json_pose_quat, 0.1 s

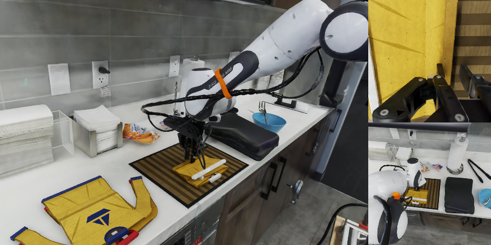R 617 -65 25, -2 1 -100, 99 -13 -2, 27. Camera 181 638 538, 52 -75 -41, -79 -60 11
{"arm": {"position": [0.617, -0.065, 0.025], "rotation": [0.007, -0.752, -0.659, 0.004], "gripper": 0.027}}

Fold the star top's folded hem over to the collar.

{"arm": {"position": [0.617, -0.065, 0.020], "rotation": [0.002, -0.752, -0.659, 0.003], "gripper": 0.000}}
